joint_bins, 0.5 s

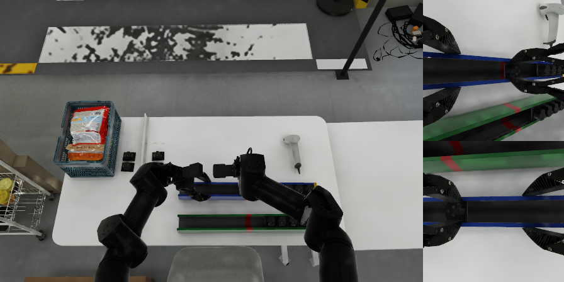R joints -59 -18 82 -68 9 51 63, 492 -120 68, 0 1 -100, 100 -5 0, 34. L joints -49 11 -56 -30 -4 -7 -59, 500 21 48, -2 -62 -79, -100 4 0, 63. Camera 70 6 1362, 45 0 -90, -4 -100 -1

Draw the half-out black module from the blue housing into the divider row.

131 100 126 111 128 116 128 254 137 133 127 73 126 173 132 211
